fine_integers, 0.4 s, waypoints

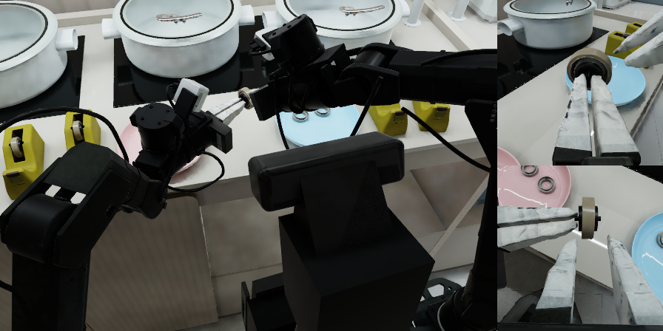R 386 -68 202, 74 28 -62, 36 -93 0, 28. L 408 -34 174, 55 -84 0, -84 -55 0, 4. Camera -124 101 658, 61 -18 -77, -28 -96 0
38569,-6808,20204,-26438,-4851,-12874,2787,40842,-3407,17434,16231,-8778,16197,372

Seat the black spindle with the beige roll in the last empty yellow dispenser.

39177,-6653,19935,-26458,-4877,-12842,2678,40842,-3407,17434,16218,-8779,16205,0
